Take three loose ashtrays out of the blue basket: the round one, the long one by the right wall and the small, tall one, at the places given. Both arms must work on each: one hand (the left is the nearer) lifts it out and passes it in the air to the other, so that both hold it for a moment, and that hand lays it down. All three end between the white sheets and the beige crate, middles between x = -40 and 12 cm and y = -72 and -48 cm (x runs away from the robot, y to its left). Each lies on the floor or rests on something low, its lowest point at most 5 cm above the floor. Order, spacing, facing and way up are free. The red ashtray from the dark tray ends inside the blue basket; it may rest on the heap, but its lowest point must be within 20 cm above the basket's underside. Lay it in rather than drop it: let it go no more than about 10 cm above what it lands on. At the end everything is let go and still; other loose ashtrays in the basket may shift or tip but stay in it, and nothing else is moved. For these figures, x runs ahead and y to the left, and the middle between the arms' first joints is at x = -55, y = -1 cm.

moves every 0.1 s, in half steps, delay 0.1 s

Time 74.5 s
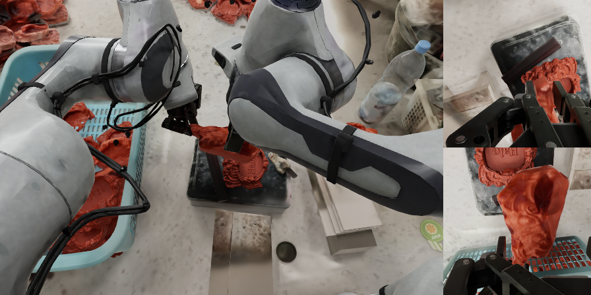C561 R505652341481598503486500401088e592575246 L482665352513599493544500590025e444580241

L499496494
L499498494
L499500496
L499502496
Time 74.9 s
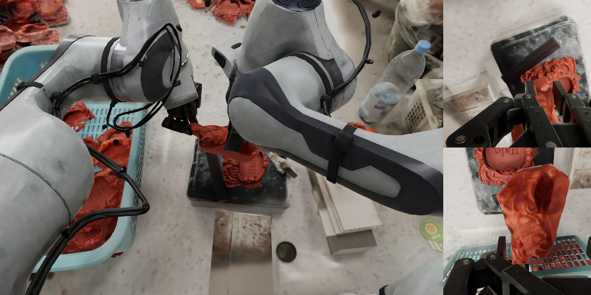C561 R504651341480598503486500401088e592575246 L482664352513599494544500590025e444580240

L499502496
L499502496
L499502494
L499502494
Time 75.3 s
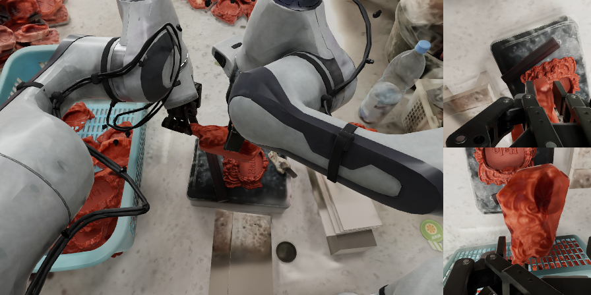C561 R504651341480598503486500401088e592575246 L482664352513599494544500590025e444580240

L499502496
R493512503500498500500 L499502496
R486524507498496500500 L497502495
R475540513498494500500 L499502496
R467554520498492500500 L499502496
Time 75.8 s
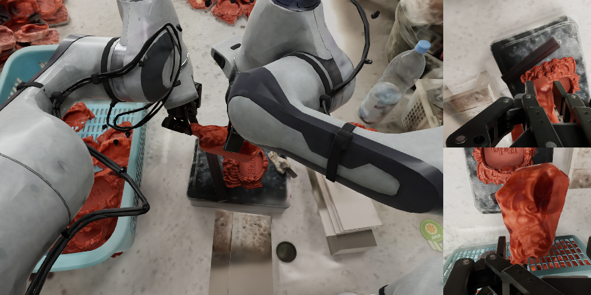C561 R504653341480598502488499401088e592575247 L482664352513599494544500590025e444580240

R465560521 L499502494
R467560520 L499502494
R476550515 L499502494
R483542511 L499502496
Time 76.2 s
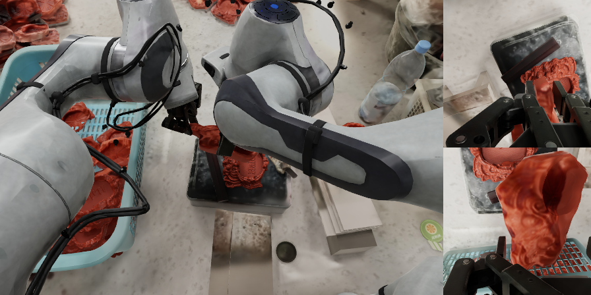C561 R500661343480598500491498400088e587575251 L482664352513599494544500590025e444580240

R489534506 L499502496
R493530503 L499502496
R496522501 L499502496
R498514500 L499502496
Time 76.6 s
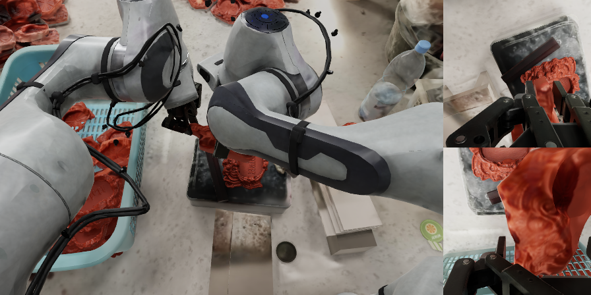C561 R498665344481598499491498400088e585575254 L482664352513599494544500590025e444580240

R498508502 L499502496
R498506502 L499502496
R498506502 L499502496
R498506502 L499500496
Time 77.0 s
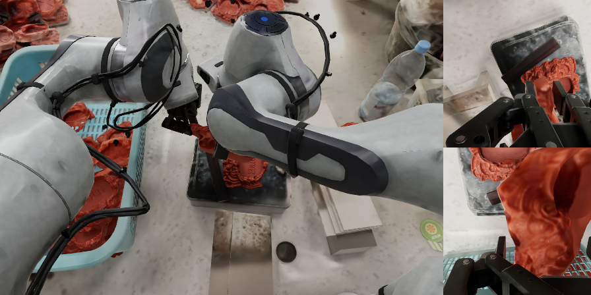C561 R498666344481598499491498400088e585575254 L482664352513599494544500590025e444580240

R498506502 L499500496
R498506502
R498506500
R498504498
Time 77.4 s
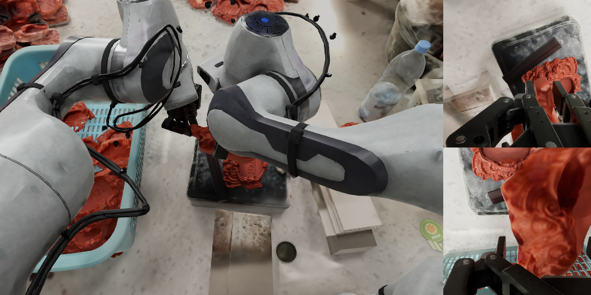C561 R498667344480598500491498400088e585575254 L482664351512599493544500590025e444580240

hold
hold
R500496498
R500496498
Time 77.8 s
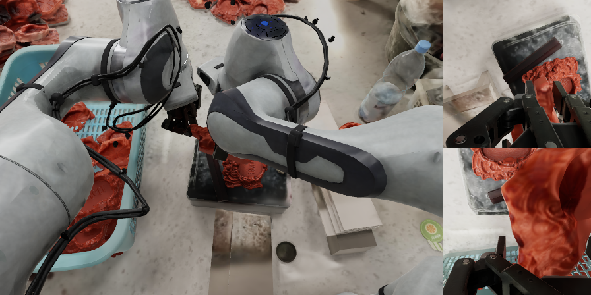C561 R497667344480598501491499400088e585575254 L482664351512599494544500590025e444579240

R502496498
R502496498
R502496500
R502496500
R502496498
R502496498
R502496498
R502496498
R502496500
R502496500
R502496500
R502496500500502500460
R502496500500502500460
R502496500500500500460
R502496500500500500460
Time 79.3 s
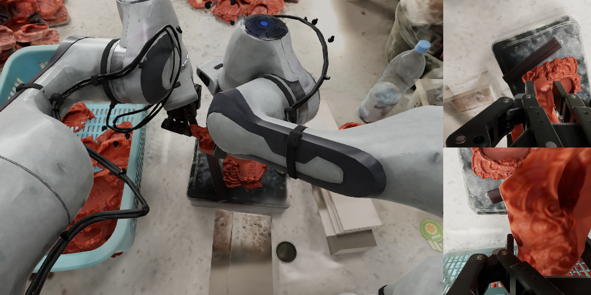C561 R497667344480598500491499400071e585575254 L481664351512599494544500590025e444579240

R502496500500500500460
R502496500500500500460
R502496500
R502496500
R502496500
R502496500
R502496500
R502496500
R502496500
R502496500
R502496500
R502498500
R502498500
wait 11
L500500500500500500525
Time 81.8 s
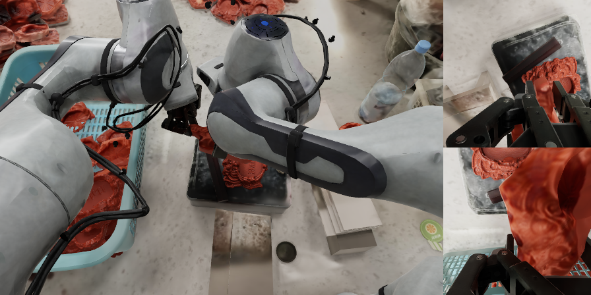C561 R497667344480598501491499400071e585575254 L482664351512599494544500590025e444579240

L500500500500500500525
L500500500500500500525
L500500502500500500517
R497502497
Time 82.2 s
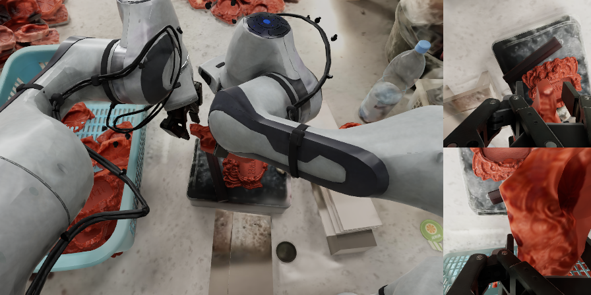C561 R498666344480598500490498400071e585575253 L482664351512599494544500590048e444579240

R495504497
R495506497
R495506497
R495506497
R495506497
R495506497
R496506499
R496506499
R498506500
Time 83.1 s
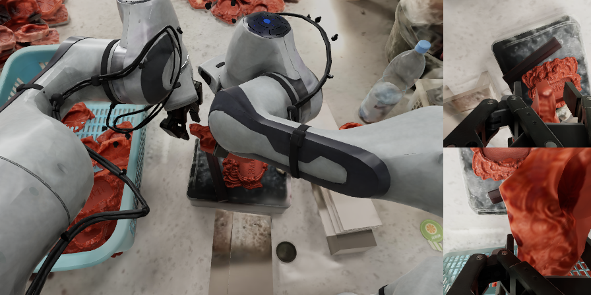C561 R498666344480598500491499400071e585575253 L482664351512599494544500590050e444579240

R504518501 L498482502
R512530503 L495466503
R530538504500506498490 L499452506
R545540508502514500490 L500442502
R586532510504534501490 L514454503495496503500
R623522508504552501490 L527470508497492505500
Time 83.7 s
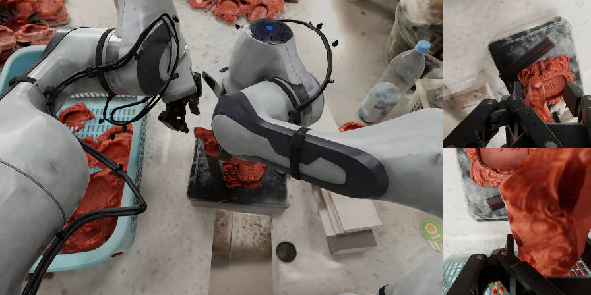C561 R501670344481598500488498401071e586575252 L482658353513599496543498590050e444579240

R664512500506570501490 L546494514496488507500
R692504494508582500490 L561514519496488509500
R705502489509588498490 L570526525496488509500
R708502485509590498490 L571532534496488509500
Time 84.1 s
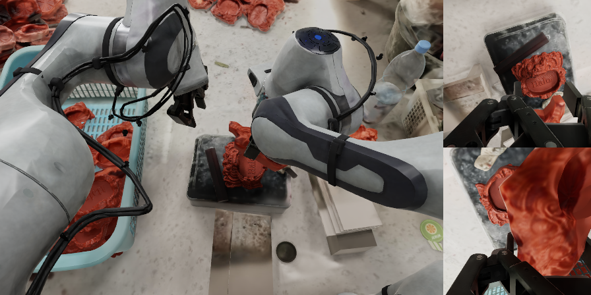C561 R523673346482598505457496410071e593575244 L487655354512599497538498592050e445580241

R705504487511590498490 L569532539498486510500
R703506490511590498490 L568532543500486510500
R700508492511590498490 L570530544500486508500
R700508494509590496490 L570528544500486508500
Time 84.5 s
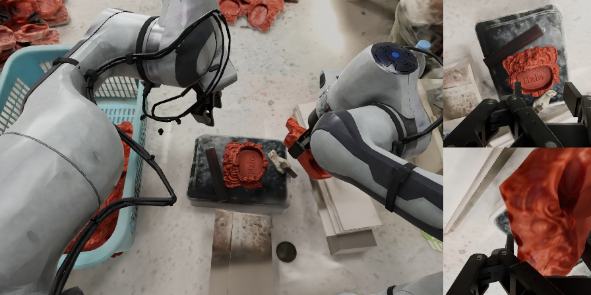C561 R553673345486598513423498437071e598579226 L497659358509600497531500595050e448583247

R700508494509590496490 L570528544500486508500
R697508495509590496490 L570528544502486509500
R697508497509590496490 L569530541502486509500
R695508497507590495490 L567532539500488510500
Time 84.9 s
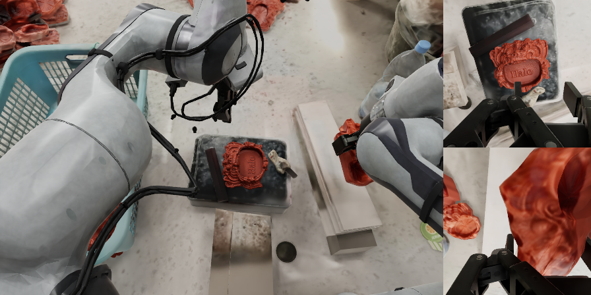C561 R582674344494598519403499477071e594583216 L506662362506600498524500597050e452587254

R685516497507590495490 L561536538500488510500
R674524499507590495490 L556540535500486510500
R653542500505588495490 L549548529500488510500
R635560502503584495490 L544552526498488508500
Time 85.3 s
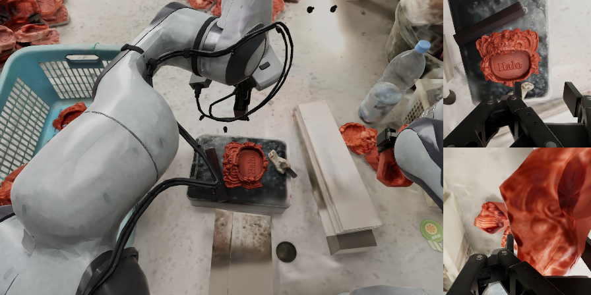C561 R609675342503598522402499521071e586583214 L515666367503600500518499598050e456592260

R614584504501560494490 L538572523498492508500
R597598507499534494490 L534590524499496506500
R575618504497516495490 L524614520
R561630503497508495490 L517630518
